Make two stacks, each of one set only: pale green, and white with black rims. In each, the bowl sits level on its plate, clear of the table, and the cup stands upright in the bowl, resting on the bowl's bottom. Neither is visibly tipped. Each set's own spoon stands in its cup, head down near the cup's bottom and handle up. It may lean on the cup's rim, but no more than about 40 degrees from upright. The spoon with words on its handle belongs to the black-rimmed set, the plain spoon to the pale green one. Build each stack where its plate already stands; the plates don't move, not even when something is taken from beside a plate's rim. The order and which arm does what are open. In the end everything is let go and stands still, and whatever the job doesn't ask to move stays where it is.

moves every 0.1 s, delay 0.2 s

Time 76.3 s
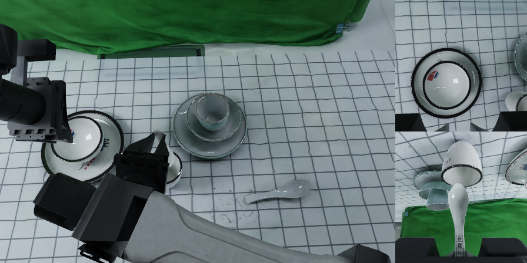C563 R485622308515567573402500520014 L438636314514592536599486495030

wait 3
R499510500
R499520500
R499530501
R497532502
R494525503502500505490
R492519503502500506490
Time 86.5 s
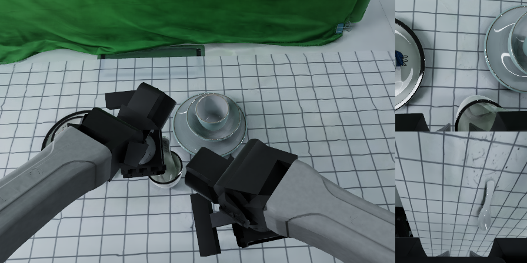C563 R544642279531595507483499599030 L477656306500593538599496509027

L500502499500501499492
L501500499500501499492
hold
L501498501
L501498501
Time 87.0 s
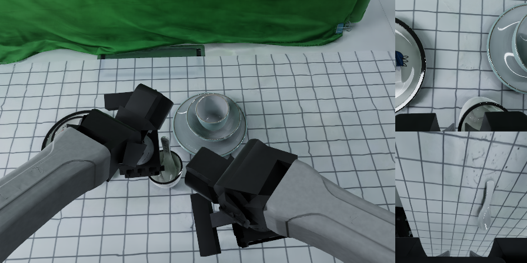C563 R544642279531595507483498599030 L476658306500593537600497509018

L500498501
L500498501
L500498501
L500498501500500500481
L500498500500500500481
L500498500500500500493
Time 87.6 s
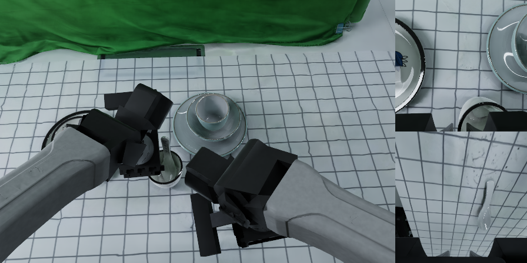C563 R544642279531595507483498599030 L476658306500593537600496509013

L500498500500500500495
L500498500500500500495
L500498500500500500495
L500491500
L501484500
L498471502
L496461505
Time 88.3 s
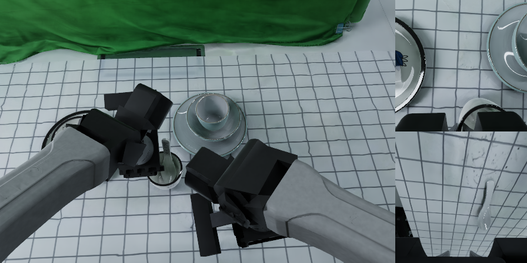C563 R544642279531595507483498599030 L475658306500593536600497509005

L482455510
L468455512
L460459511
L459463510
L467469507502503500495
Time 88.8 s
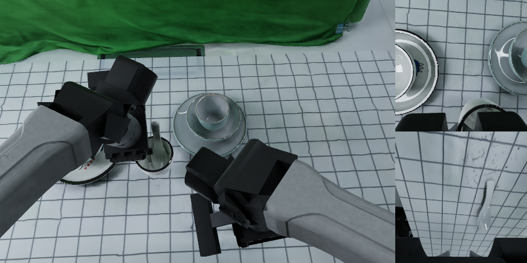C563 R544642279531595507483498599030 L469646310499593537599497511005

L469472507502504499495
L468474508502504499495
L469474510502504499495
L466477513503503499495
L466482513502504499495
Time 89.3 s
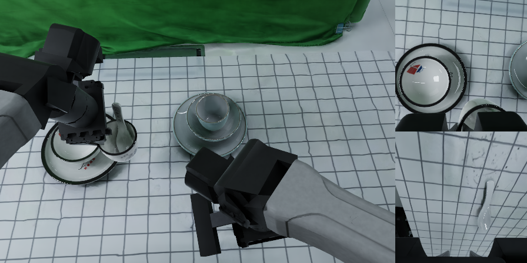C563 R544642279531595507483498599030 L453638315498593536599498512005

L468488512501504499495
L468494513500504500495
L473500513499504500495
L477503512499504500495
L481503511500504499495
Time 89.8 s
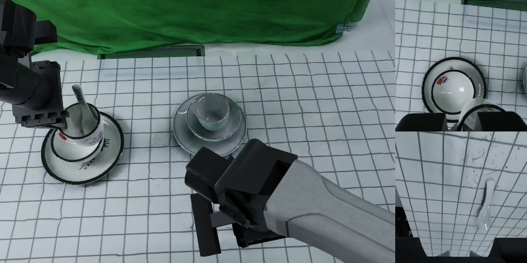C563 R544642279531595507483498599030 L437632320498592539599497513005

L486503509500504499495
L491503509501503499495
L494504509501503499495
L496505509502503499495
L496505509502502499495
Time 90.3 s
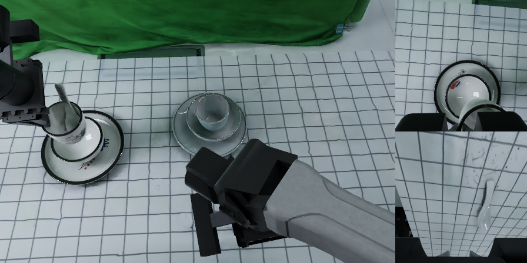C563 R544642279531595507483498599030 L429634322498593536599498511005

L496505510503501499495
L496507509
L496509508
L498509506
L500508505
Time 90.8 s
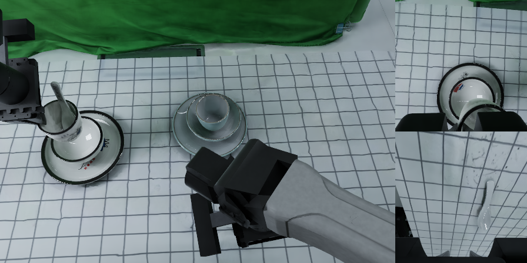C563 R544642279531595507483498599030 L427634323498593538599497510005

L502507504
L502506504
L502506504
L502506504
L502506503
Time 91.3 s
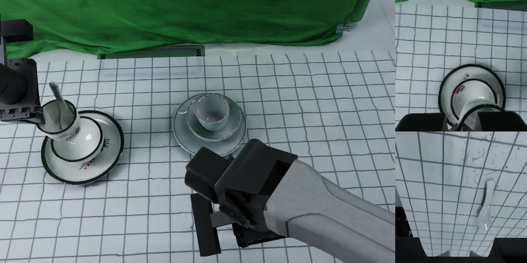C563 R544642279531595507483498599030 L426635324499592538599497510005

L501504502
L501502501
hold
hold
hold
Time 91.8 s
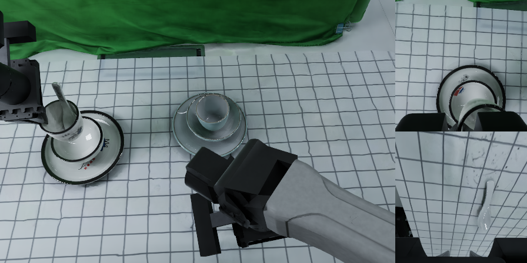C563 R544642279531595507483498599030 L426637325500592538599496510005

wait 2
L500511499
L500521500
L500519500
L500516503
L500512508503500500495
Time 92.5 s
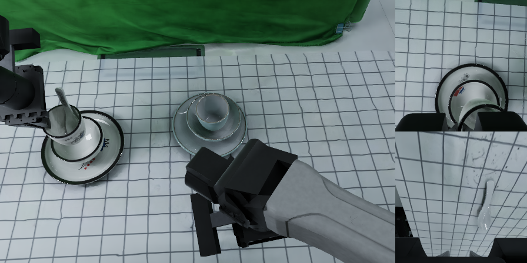C563 R544642279531595507483498599030 L427642324500593536599496510005

L500514507503500500495
L500513505
L500511505
L500509505
L500508505
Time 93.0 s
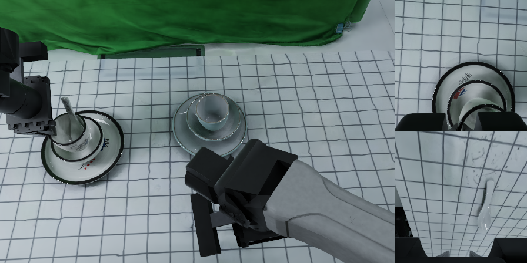C563 R544642279531595507483498599030 L427648324500593536599496510005

L500509504
L500509503
L500509503
L500506503
L500503503
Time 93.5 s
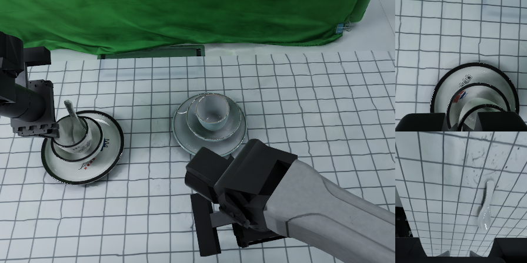C563 R544642279531595507483498599030 L427652324500593537599496510005

L500501503
hold
hold
hold
hold
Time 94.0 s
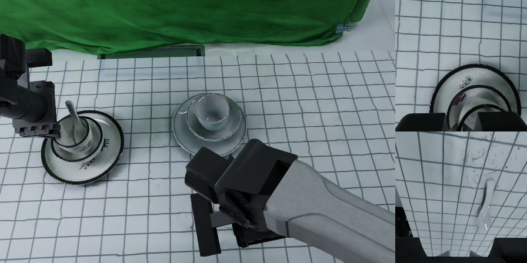C563 R544642279531595507483498599030 L426653325500593538599496510005

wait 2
R495505508500500500516 L500499500500500500522
R489511516500500500516 L500499500500500500522
R482518526500500500507 L500499500500500500520
R476522535
R478516531503500503500
